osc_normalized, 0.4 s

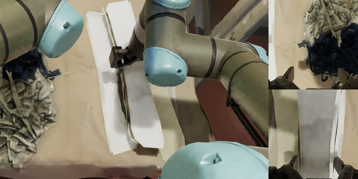R 403 -225 72, 0 0 -100, -10 99 0, 75. L 460 22 168, 0 0 -100, -10 99 0, 87. Camera 3 2 858, 39 -25 -89, -10 -97 23

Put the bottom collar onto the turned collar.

[0.040, 0.124, -0.028, 0.000, 0.000, 0.000, -0.52, 0.000, 0.000, 0.000, 0.000, 0.000, 0.000, -1.00]
